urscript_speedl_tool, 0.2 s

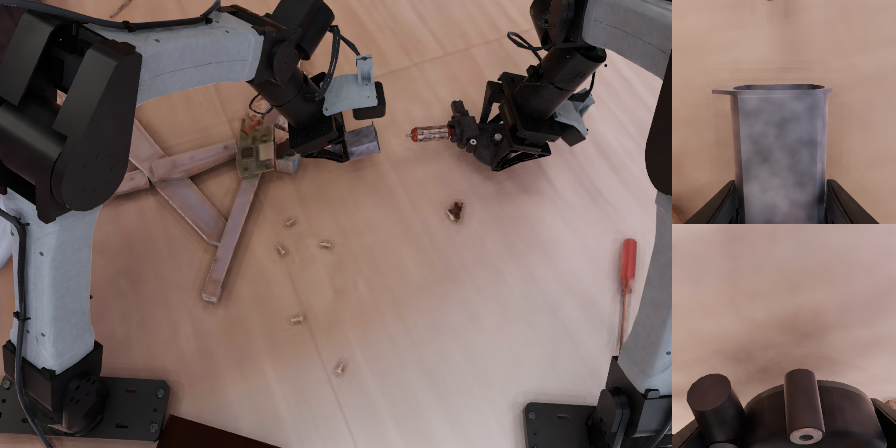R 231 668 496, -35 94 -6, 12 -2 -99, 71. L 8 659 490, 49 87 5, 11 0 -99, 42. Camera 709, 0 88 48, 100 0 0

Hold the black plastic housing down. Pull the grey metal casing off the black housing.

speedl(in_tool([-0.028, 0.001, 0.026, 0.01, 0.07, 0.01]), a=5) # right
rq_move(179) # right
speedl(in_tool([0.006, -0.001, -0.010, 0.00, 0.00, 0.00]), a=5) # left
rq_move(255) # left
